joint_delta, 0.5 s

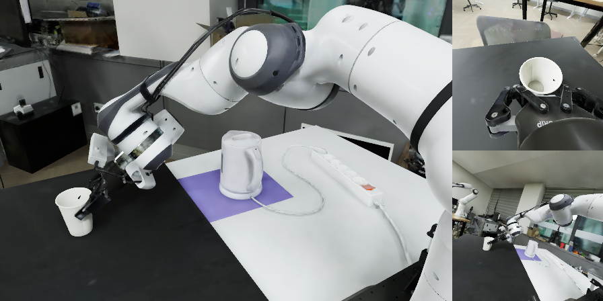R joints 4 74 26 -67 49 152 69, 732 381 85, 20 74 -64, 97 -26 0, 76. Camera -142 438 650, 78 -44 -45, -49 -87 0

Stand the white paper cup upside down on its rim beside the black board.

R566329421295445558519460
